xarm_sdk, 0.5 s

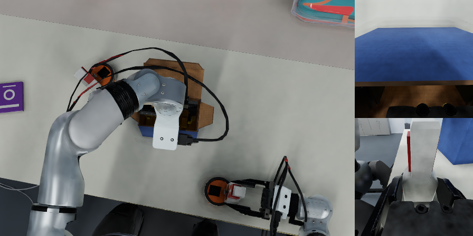R 199 -126 40, -8 98 -17, 100 7 -2, 42. L 318 52 51, 0 0 -100, -17 99 0, 79. Camera 115 -26 899, 24 7 -97, 28 -96 0
right.set_servo_cartesian([198.6, -126.3, 40.1, -173.5, -80.2, 87.9])
right.set_gripper_position(436)
left.set_servo_cartesian([318.1, 51.8, 51.1, 179.8, 0.3, -170.2])
left.set_gripper_position(820)

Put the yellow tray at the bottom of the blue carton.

right.set_servo_cartesian([195.6, -127.3, 36.3, -164.4, -79.5, 79.4])
right.set_gripper_position(287)
left.set_servo_cartesian([315.9, 55.2, 158.5, 182.1, -0.4, -168.3])
left.set_gripper_position(806)
